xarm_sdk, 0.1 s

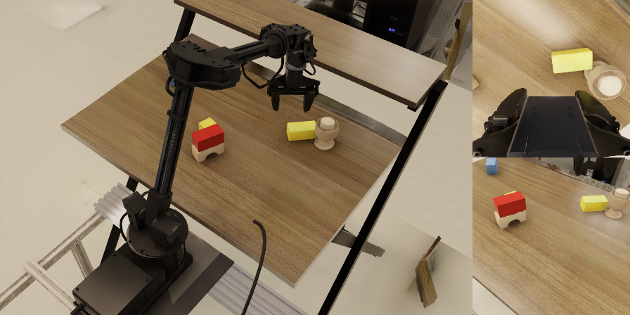R 384 -10 113, -3 0 -100, 60 -80 -2, 50. Camera -286 -401 824, 52 41 -75, 61 -79 -1
arm.set_servo_cartesian([384.0, -9.7, 113.3, -178.9, 1.4, 37.0])
arm.set_gripper_position(844)

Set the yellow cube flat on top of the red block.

arm.set_servo_cartesian([351.1, 57.3, 116.0, -179.9, 1.0, 48.9])
arm.set_gripper_position(850)
